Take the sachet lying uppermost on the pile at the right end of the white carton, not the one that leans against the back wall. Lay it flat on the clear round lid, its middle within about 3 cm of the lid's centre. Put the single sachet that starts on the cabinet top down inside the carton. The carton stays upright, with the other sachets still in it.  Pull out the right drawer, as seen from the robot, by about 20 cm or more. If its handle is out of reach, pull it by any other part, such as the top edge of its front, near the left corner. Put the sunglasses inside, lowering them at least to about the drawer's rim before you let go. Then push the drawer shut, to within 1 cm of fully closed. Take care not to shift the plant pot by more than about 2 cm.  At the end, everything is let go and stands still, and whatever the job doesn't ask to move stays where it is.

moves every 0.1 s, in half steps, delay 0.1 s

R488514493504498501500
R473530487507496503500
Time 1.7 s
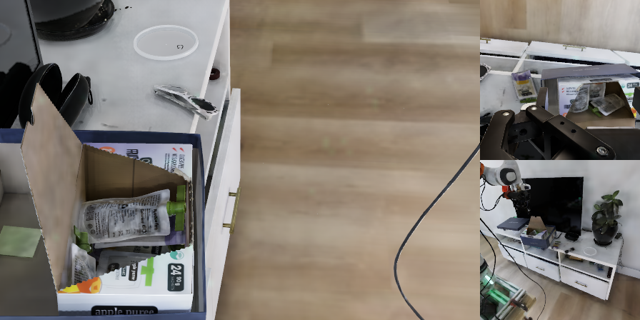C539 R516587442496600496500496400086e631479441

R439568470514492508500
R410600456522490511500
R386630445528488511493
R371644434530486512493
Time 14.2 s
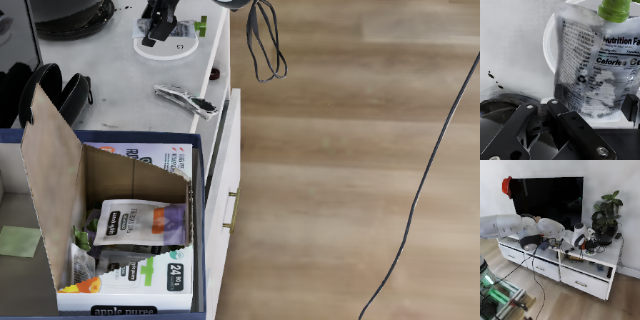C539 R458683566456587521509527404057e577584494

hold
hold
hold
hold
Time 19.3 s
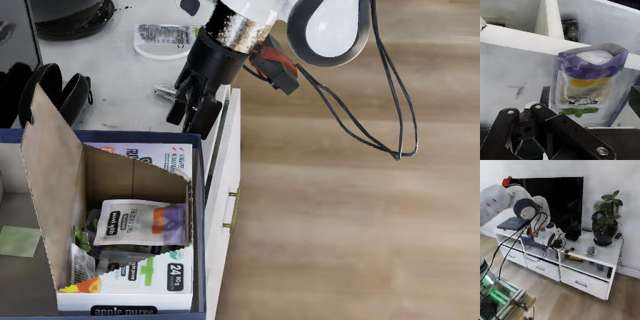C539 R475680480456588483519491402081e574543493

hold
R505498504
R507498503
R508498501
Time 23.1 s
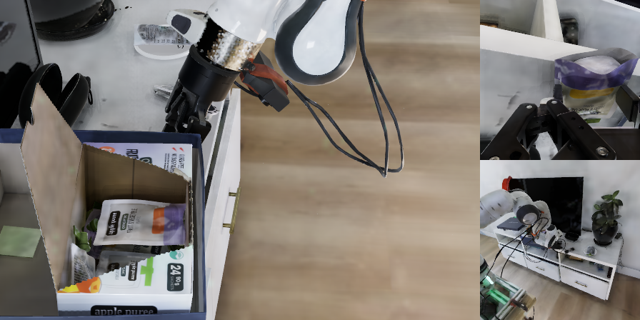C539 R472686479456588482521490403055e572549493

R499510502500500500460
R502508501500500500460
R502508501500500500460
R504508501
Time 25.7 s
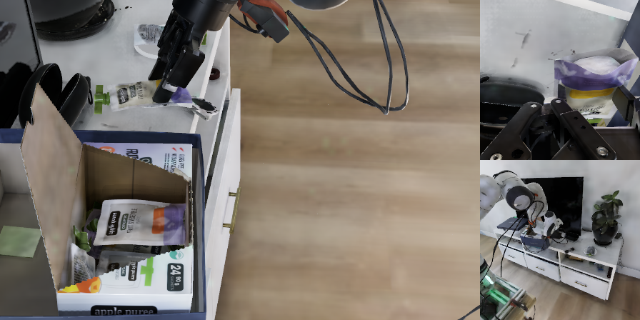C539 R471658480454587484517491402052e580527490

R525422458494574476490
R516414455494582476490
R515408452494586476490
R516412453494588476490
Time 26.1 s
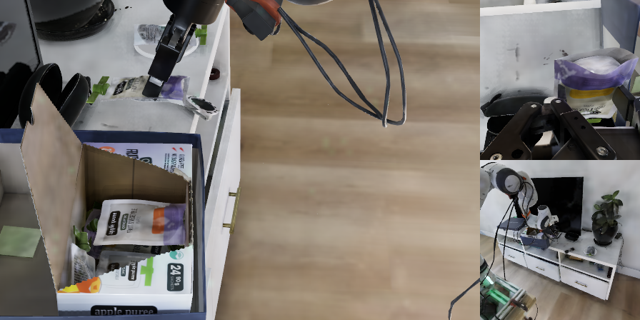C539 R470651473460592494482486403052e575515471

R519418456494588476490
R521430457494590476490
R519438458492590476490
R515448456492590476490
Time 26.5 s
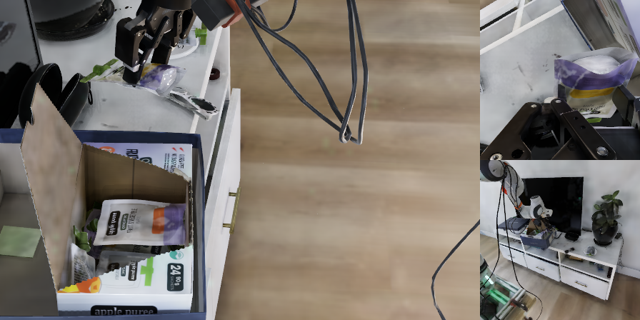C539 R469641464472596507442488419052e574506449

R513456456492590476490
R511464457494588478490
R511470457494586478490
R509478461497568481490
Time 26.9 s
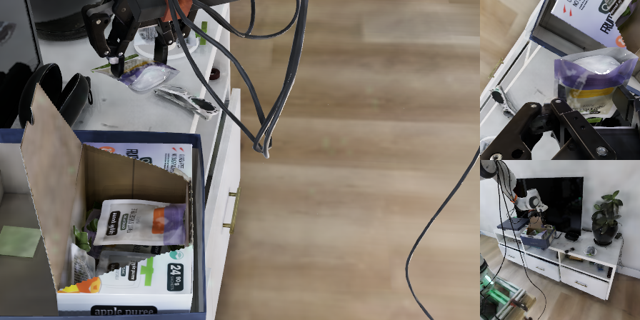C539 R469632453488599511410495456052e575504438

R507488466497552486490
R504492439499532491490
R505494410500520494490
R508498370500512494490
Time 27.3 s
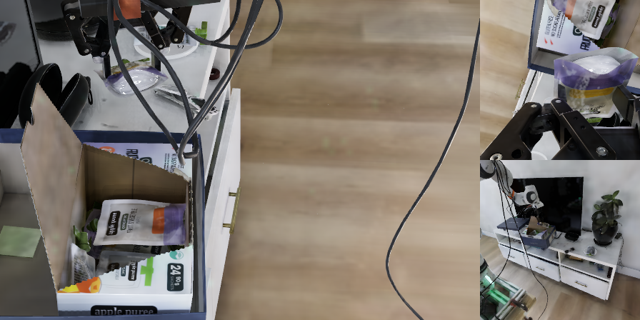C539 R468629445494599511404498472052e575505433

R513502342500510494490
R514512338502508494490
R514522344501508496490
R512548387501506496490
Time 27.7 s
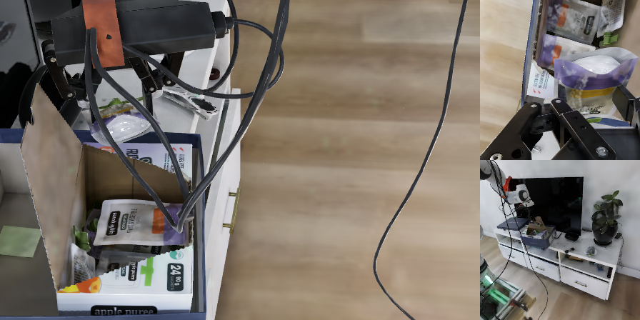C539 R468628419495599511404498474052e575506425

R508570426502506494490
R505596476502508494490
R501612509501508496490
R497612529501508498490
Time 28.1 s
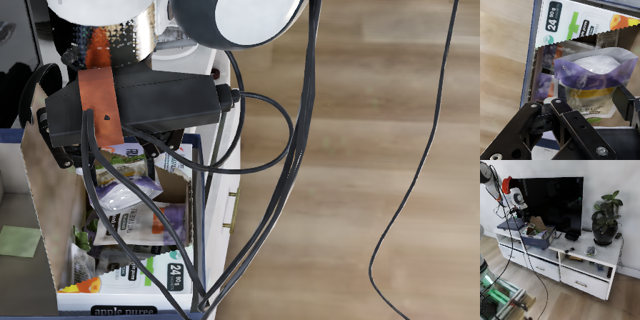C539 R470636403497599511404500474052e573511418

R497606535500508500490
R497590542500506500490
R498578544498506499490
R497566540498506499490
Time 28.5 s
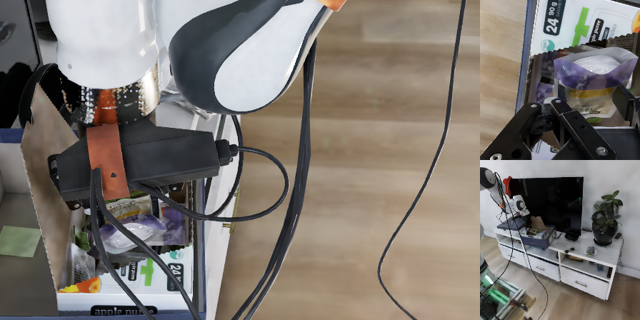C539 R470651407497599513403501474052e568519417

R500560532498506499490
R502558522
R503558514
R504554512
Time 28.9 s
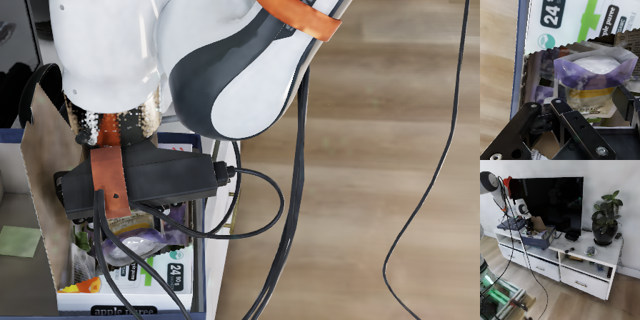C539 R470659410497599514403501475052e565523417

R505552510
R504538512496504500490
R504524512496504500490
R504518512496504500490
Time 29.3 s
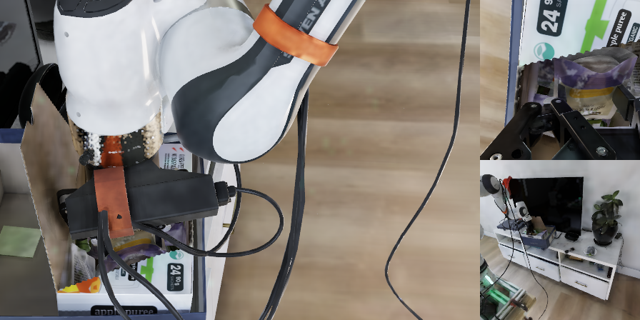C539 R470664410497599514403501475052e564527416

R506518513496504499490
R506518511496504499490
R506518511496504499490
R506516511496504499490
R508514507
